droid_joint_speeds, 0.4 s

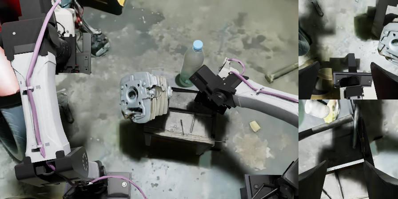R joints 45 105 71 -43 26 70, 293 -79 52, 46 -17 -87, -45 -89 -7, 61. L joints 12 86 109 -87 5 9, 276 356 302, 45 0 -89, 2 -100 1, 87. Camera -71 132 872, 41 1 -91, 2 -100 0

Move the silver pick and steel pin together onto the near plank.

[-0.06, 0.10, 0.02, 0.01, 0.00, -0.05, 0.30, 0.00, 0.00, 0.00, 0.00, 0.00, 0.00, 0.00]
